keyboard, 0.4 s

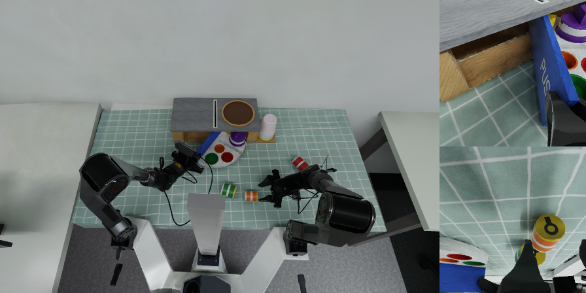R 181 856 315, -61 79 4, -6 1 -100, 51. L -80 842 471, 47 53 71, 84 0 -55, 8. Camera 914, 1 85 52, 100 -2 0

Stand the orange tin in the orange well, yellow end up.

R> a6 f9 w1 L> x6
